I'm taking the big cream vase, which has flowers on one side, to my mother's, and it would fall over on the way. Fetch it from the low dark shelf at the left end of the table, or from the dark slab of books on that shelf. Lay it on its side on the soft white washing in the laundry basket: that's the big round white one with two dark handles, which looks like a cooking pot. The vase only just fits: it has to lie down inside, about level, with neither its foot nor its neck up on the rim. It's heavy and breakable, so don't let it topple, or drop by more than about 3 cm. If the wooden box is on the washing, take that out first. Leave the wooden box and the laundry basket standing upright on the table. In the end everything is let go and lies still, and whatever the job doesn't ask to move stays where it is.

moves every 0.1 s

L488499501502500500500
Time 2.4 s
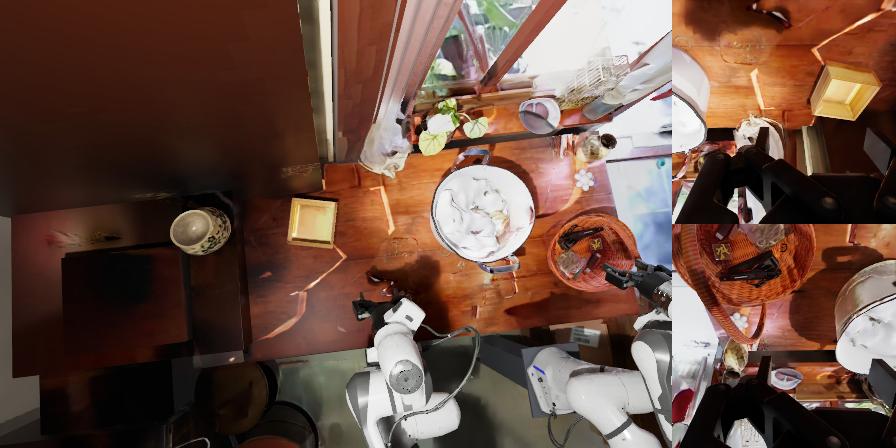C582 R695797263492588547401496490089e698753113 L529797244493589545401498490089e561752099

L475498502504499501500
L461497504507499501500
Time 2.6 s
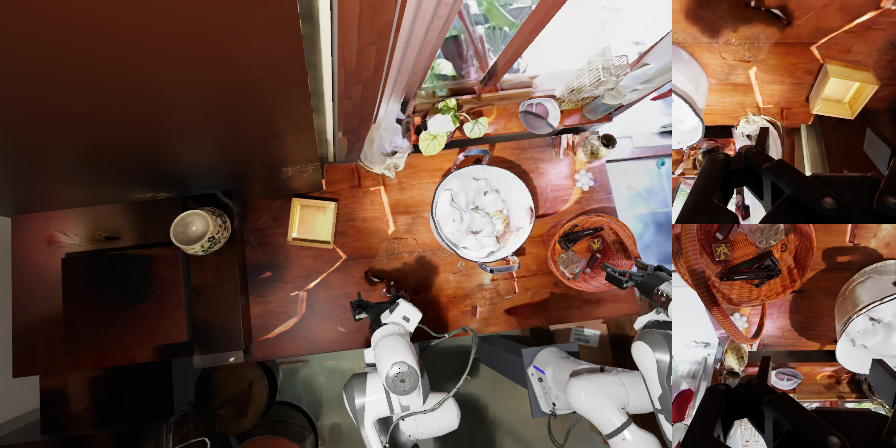C582 R695797263492588547401496490089e698753113 L526796245494588547401499489089e561751099

L451497505508499502500
L449498505509500502500
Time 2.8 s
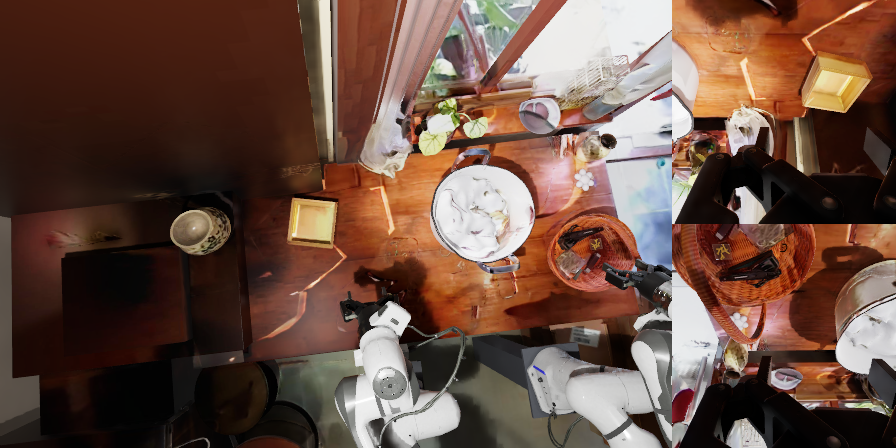C582 R695797263492588547401496490089e698753113 L519796245493586551401499488089e561751099

L449498505509500503500
L449498505509500503500
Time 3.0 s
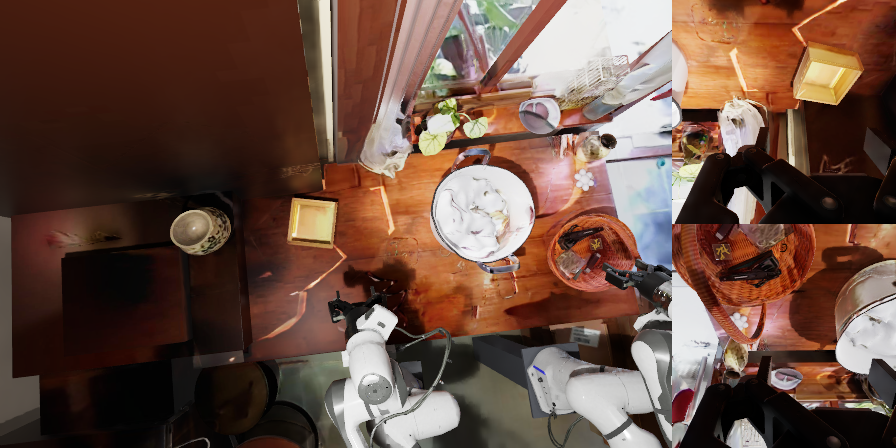C582 R695797263492588547401496490089e698753113 L512795246493583555401499488089e561750100

L449498505508500503500
L461499504506500503500
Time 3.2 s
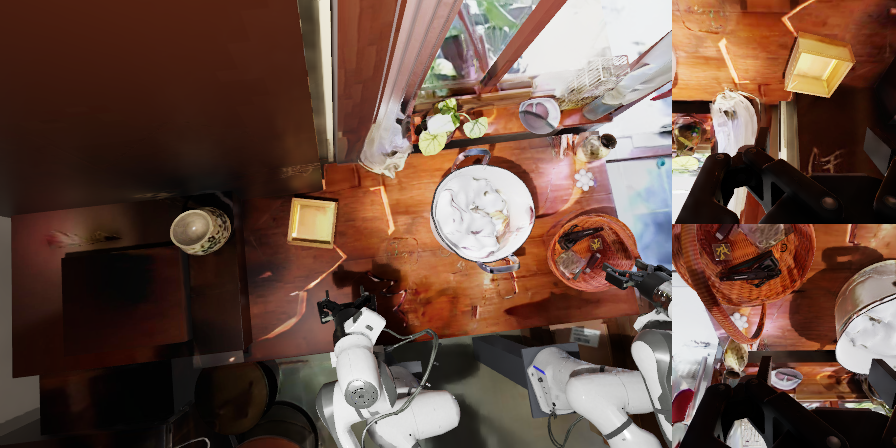C582 R695797263492588547401496490089e698753113 L506795247492581558401499487089e560750100

L460498504506500503500
L457495505507499503500
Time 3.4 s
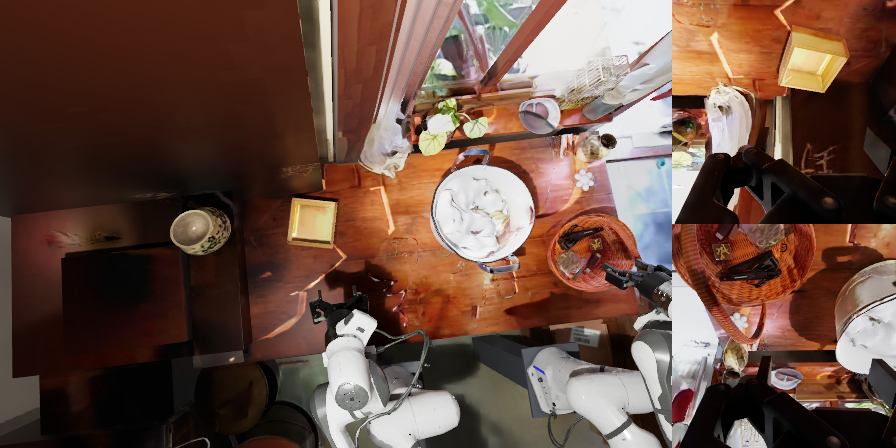C582 R695797263492588547401496490089e698753113 L500795247491579561401499487089e558749101

L450494506508499503500
L458495505506499503500
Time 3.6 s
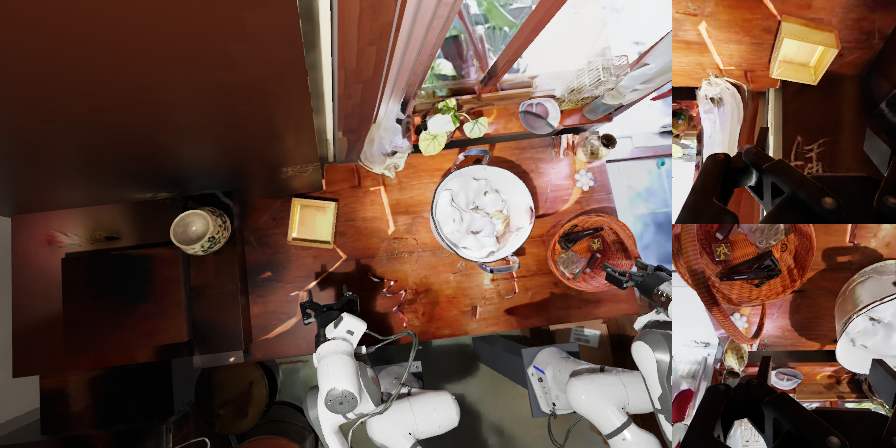C582 R695797263492588547401496490089e698753113 L493795247490576564401499486089e557748102

L458495506506500503500
L457494508506500503500
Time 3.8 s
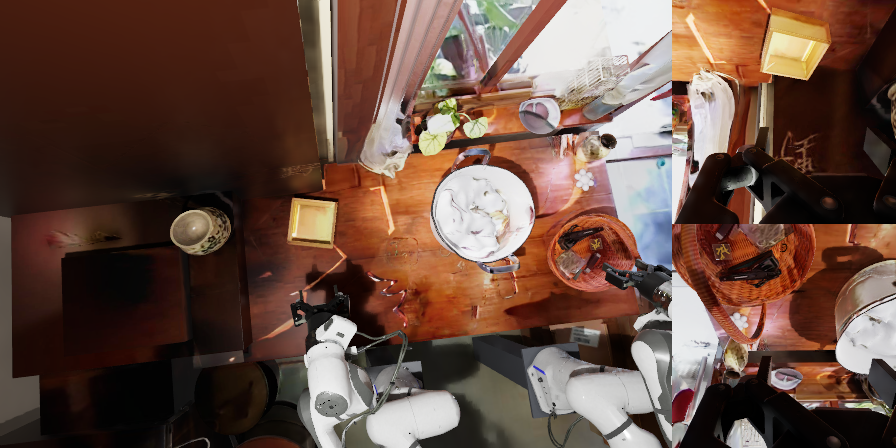C582 R695797263492588547401496490089e698753113 L487794247489574567401499485089e555746103

L453493509507500503500
L461494508506501502500
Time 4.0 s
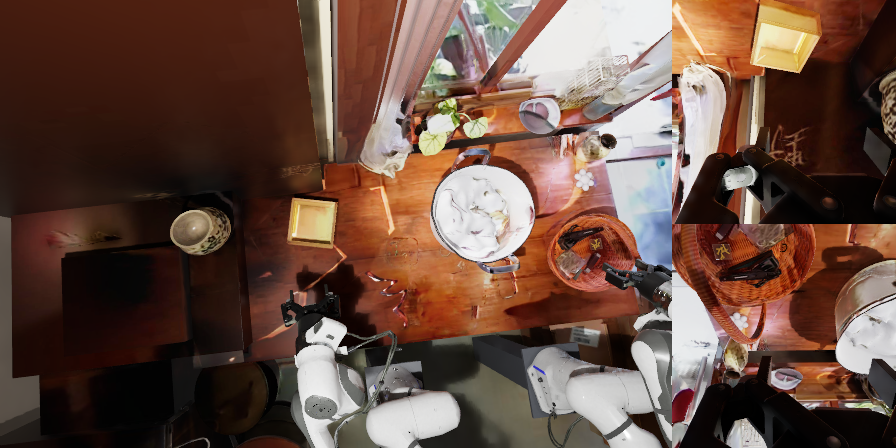C582 R695797263492588547401496490089e698753113 L481794248488571569401499484089e552745104

L460495509506501502500
L458494509507500502500
